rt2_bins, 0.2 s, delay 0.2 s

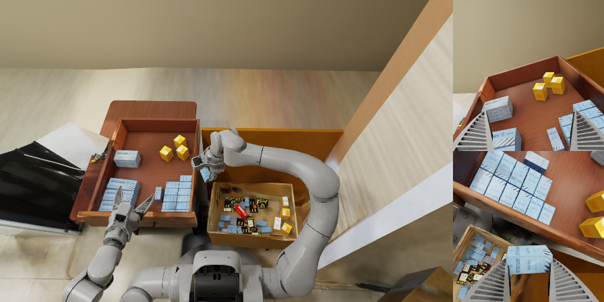R 458 54 170, 18 20 -96, 89 39 24, 58. L 328 333 226, 93 0 -38, -11 -96 -26, 119. Camera -89 -10 1136, 57 -2 -82, 0 -100 2

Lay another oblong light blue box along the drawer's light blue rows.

0 135 163 131 126 119 168 138 128 128 128 128 128 128 2
